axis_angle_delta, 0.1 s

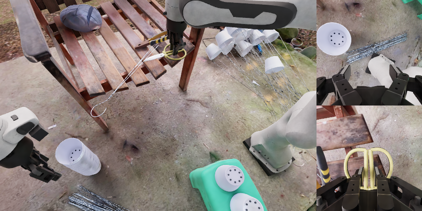R 478 -152 444, 0 1 -100, -100 9 1, 20. L 231 395 442, -24 -10 -97, -88 -41 26, 73. Camera 18 156 969, 42 -22 -88, -45 -89 0

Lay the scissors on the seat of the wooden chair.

right position: 1.8 1.1 -1.0; rotation: -0.56 0.26 -0.79 0.6; gripper: 0.0
left position: 0.0 0.0 0.0; gripper: 7.3
